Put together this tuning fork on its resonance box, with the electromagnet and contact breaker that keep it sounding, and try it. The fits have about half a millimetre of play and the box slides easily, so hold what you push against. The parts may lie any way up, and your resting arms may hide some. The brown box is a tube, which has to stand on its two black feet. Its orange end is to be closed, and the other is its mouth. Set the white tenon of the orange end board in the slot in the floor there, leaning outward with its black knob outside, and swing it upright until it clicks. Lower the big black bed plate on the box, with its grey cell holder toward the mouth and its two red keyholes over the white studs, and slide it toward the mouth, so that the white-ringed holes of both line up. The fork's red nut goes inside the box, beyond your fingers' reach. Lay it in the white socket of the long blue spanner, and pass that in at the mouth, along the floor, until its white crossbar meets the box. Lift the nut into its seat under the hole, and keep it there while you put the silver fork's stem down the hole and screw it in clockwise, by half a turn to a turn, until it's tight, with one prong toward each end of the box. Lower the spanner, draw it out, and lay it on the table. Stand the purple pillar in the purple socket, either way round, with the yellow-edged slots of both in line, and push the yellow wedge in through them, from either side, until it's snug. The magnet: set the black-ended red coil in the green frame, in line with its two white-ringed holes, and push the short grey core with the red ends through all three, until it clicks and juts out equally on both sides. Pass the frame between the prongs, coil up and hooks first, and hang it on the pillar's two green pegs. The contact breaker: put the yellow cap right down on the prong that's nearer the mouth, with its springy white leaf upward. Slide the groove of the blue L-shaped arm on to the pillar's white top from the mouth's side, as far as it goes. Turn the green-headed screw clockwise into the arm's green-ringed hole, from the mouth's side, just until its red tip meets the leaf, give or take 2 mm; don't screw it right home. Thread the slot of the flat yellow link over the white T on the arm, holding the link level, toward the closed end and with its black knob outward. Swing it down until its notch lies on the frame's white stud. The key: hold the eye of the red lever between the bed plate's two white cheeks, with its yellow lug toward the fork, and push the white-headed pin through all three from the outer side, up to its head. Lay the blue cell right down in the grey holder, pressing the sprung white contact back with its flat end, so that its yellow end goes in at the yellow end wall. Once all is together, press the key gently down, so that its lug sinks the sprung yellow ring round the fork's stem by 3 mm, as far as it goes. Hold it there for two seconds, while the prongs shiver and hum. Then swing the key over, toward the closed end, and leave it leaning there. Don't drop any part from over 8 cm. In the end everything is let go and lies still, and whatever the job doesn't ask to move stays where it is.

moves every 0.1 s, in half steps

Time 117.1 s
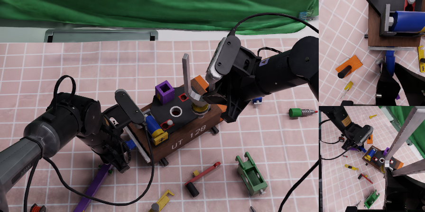C560 R521670352441578521535501594014 L478702337522596514554500416021

R457514521505476512490
R463514517503480510490
R469510512503482508490
R473508510501484508490
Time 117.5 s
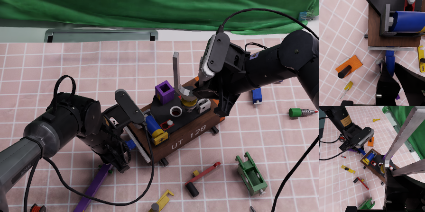C560 R517672356436575518527499596014 L478702337522596514554500416021

R474506506501484508490
R476506504501486508490
R478506504501486508490
R478506506500488506490
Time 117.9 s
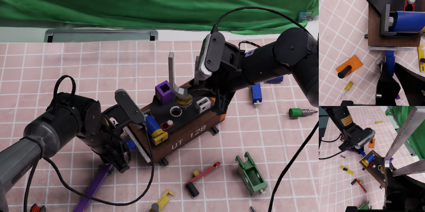C560 R515673357434573516522498598014 L478702337522596514554500416021

R480506503500488506490
R484504501500492506490
R486500497498494504490
R488498495498494504490
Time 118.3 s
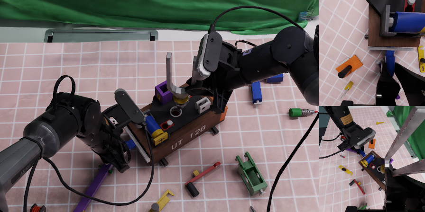C560 R514674358432572515519497598014 L478702337523596514554500416021

R490500495496496504490
R492500495496496504490
R490500495496496504490
R492500497
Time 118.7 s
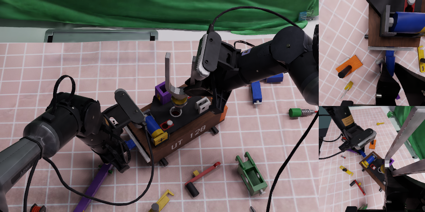C560 R513674358431572514518499598014 L478702337523596514554500416021

R496498498
hold
hold
hold
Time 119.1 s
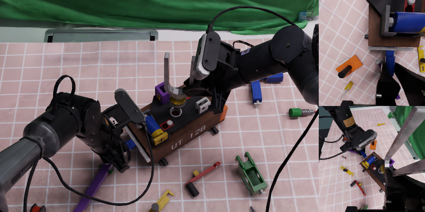C560 R512674358431571513517499598014 L478702337523596514554500416021

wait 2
R498506498
R498512496
R498514496500498502490
R498514496
R500510498
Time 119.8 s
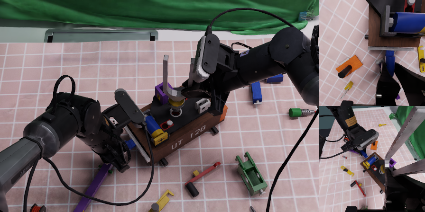C560 R512674357430570512515499599014 L478702337523596514554500416021

R502508498
R502508498
R502510498
R502508500
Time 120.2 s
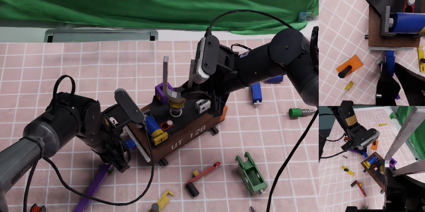C560 R512675356430570511515500599014 L478702337523596514554500416021

R502504502
hold
hold
hold
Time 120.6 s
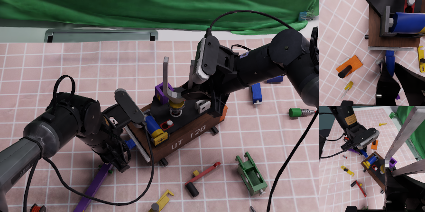C560 R512676357430570511516500599014 L478702337523596514554500416021

hold
hold
R500500500500502500506
R500502502
R500506502
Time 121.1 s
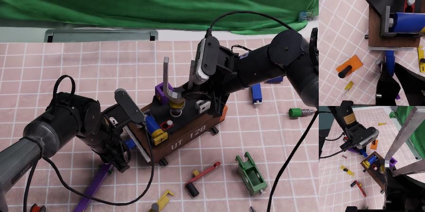C560 R512676357430571512516500599014 L478702337523596514554500416021

R500506502
R500510500
R500514500
R500514500
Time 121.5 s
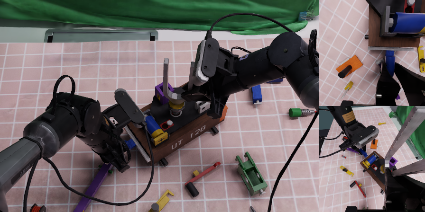C560 R512677357430570512517500599014 L478702337523596514554500416021

R500512502
R500512502
R500512500
R500510500
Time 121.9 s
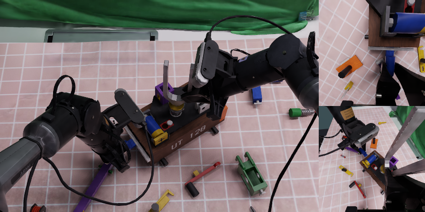C560 R512679357430570512517499599014 L478702337523596514554500416021

R500506500
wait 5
R500504500
R500506500
R500508500
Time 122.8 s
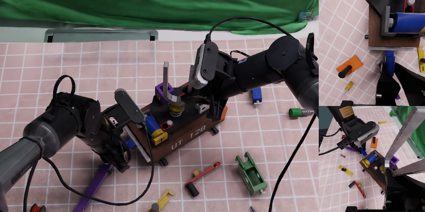C560 R512680357430570512517500599014 L478702337523596514554500416021

R500508500
R500508500
R500508500
R500506500
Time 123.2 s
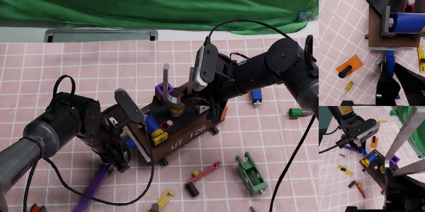C560 R512681357430570512517500599014 L478702337523596514554500416021

hold
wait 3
R500504500
R500508500
R500510500
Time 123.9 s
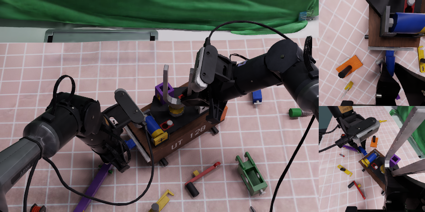C560 R512682357430570512517499599014 L478702337523596514554500416021

R500512500
R500508500
R500504500
hold
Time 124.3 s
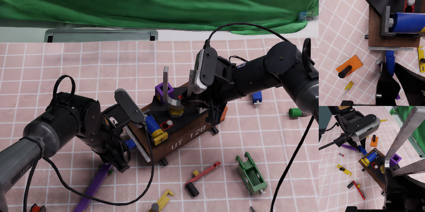C560 R512684357430570512517500599014 L478702337523596514554500416021

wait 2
R500502498500516500500
R500502498500532500500
R500502496498546500500
R500502496498550500500
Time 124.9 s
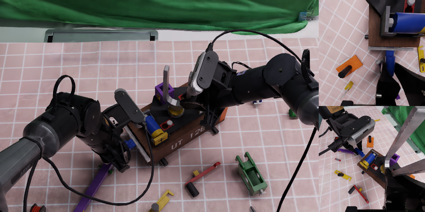C560 R512684356433570524533500594014 L478702337523596514554500416021

R500502496498550500500
R500502496500550500500
R500502498500550500500
R500502498500550500500
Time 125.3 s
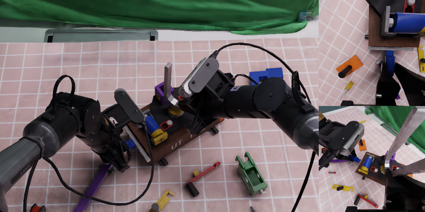C560 R511684355442570541558501581014 L478702337523596514554500416021

R500502496500550500500
R498500496500550500500
R496500496500550500500
R496500496500548500500
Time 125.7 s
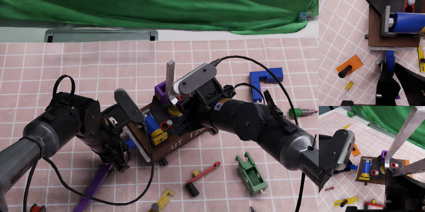C560 R511684355456571555579501561014 L478702337523596514555500416021

R498502496500540498500
R498500498502534500500
R498502496502536500500
R500502498502524498500
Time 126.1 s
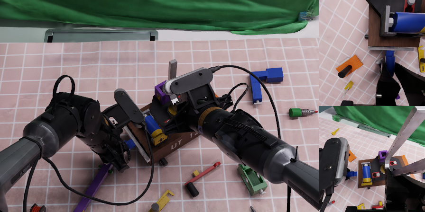C560 R510684354469571563590501543014 L478702337523596514554500416021

R502502500502514498500
hold
hold
hold
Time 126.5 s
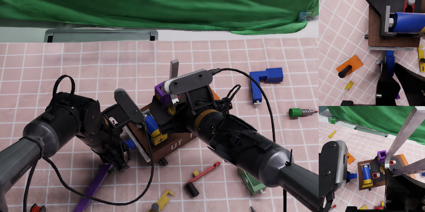C560 R510684354471570565592502539014 L478702337523596514554500416021

hold
hold
hold
R502502500500500500515
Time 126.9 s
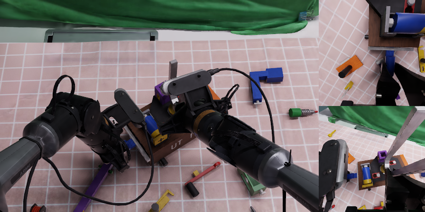C560 R510684354471570565592500540016 L478702337523596514554500416021

R502500500498500502515
R500502500498500502509
hold
R500492500
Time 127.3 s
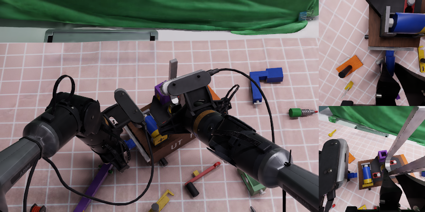C560 R510684354471571565591500541028 L478702337523596514554500416021

R500484502
R500468502
R502450504
R500434506502502502500
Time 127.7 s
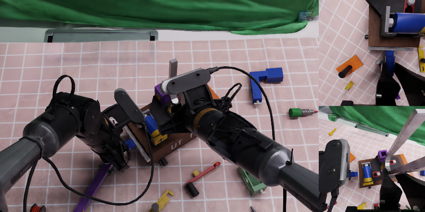C560 R510682353472572563591500541028 L478702337523596514554500416021

R501428508
R500446506
R500464504
R500476502
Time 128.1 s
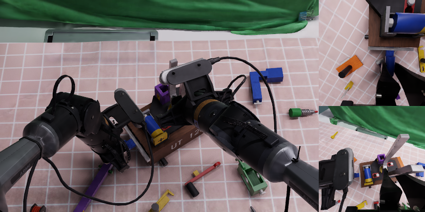C560 R510677354472572563592500540028 L478702337523596514554500416021

R500478504
R500478504
R498478504
R498482504
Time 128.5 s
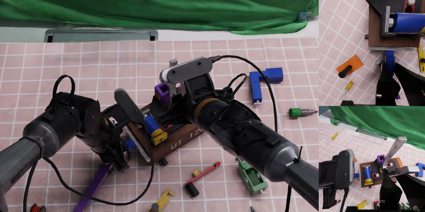C560 R510675354472571564592500540028 L478702337523596514554500416021

R500488502
R502494502
R502498500
hold
